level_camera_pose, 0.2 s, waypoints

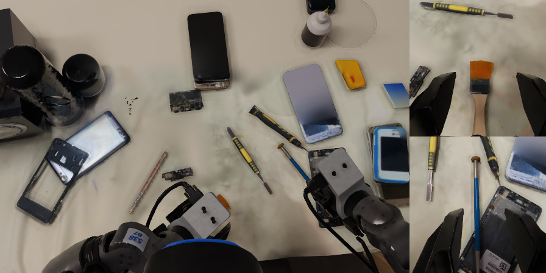R 197 892 102, -37 79 50, 81 0 59, 37. L 16 898 42, 49 75 44, 67 -1 -75, 57. Camera 958, 0 98 19, 100 0 0
R549723276463579550581500559037 L504725261549575544567499425057

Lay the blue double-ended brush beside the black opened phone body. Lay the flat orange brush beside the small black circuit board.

R548722276463579549581501559038 L504724261550575545567500426058
